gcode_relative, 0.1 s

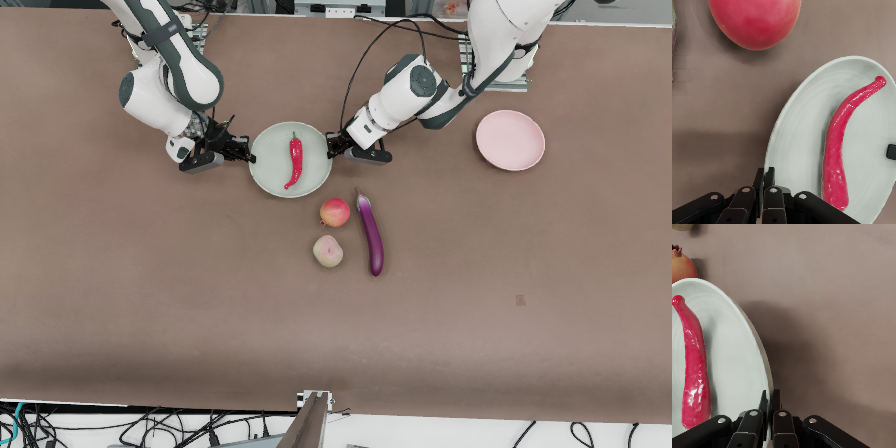R 375 -208 77, 1 55 -83, -2 -83 -55, 6. L 356 9 79, 6 -54 -84, 15 -83 54, 5. Camera 879 29 1051, -32 0 -95, -2 100 0

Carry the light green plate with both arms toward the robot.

T1 G91 G1 X-11.8 Y4.7 Z-0.4 A0.0 B0.0 C0.0 S0.0
T2 G91 G1 X-11.7 Y5.0 Z-0.3 A0.0 B0.0 C0.0 S0.0
